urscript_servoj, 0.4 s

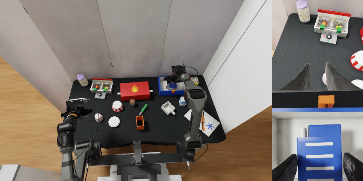R joints 3 121 -95 -4 47 5, 498 -293 105, 33 -1 -94, 0 -100 1, 59. L joints 10 31 -34 -4 46 5, 199 333 284, 78 10 -62, 12 -99 -1, 19. Camera -199 -4 1042, 55 1 -83, -3 -100 -3
servoj([0.0437, 2.1154, -1.6502, -0.0652, 0.8261, 0.0789]) # right
rq_move(103) # right
servoj([0.1756, 0.5387, -0.6010, -0.0678, 0.7993, 0.0895]) # left
rq_move(206) # left

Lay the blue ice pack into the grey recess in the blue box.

servoj([0.0037, 2.1649, -1.6232, 0.0231, 0.7634, 0.0052]) # right
rq_move(208) # right
rq_move(203) # left
